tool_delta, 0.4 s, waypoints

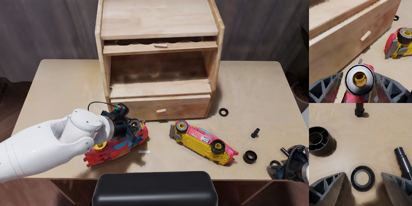R 455 840 322, -19 85 49, 94 0 35, 58. L -69 722 424, 47 72 51, 74 0 -67, 45. Camera 853, 1 81 58, 100 -1 0

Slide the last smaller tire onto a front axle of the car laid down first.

R500500500500500500501 L503499506500500500455
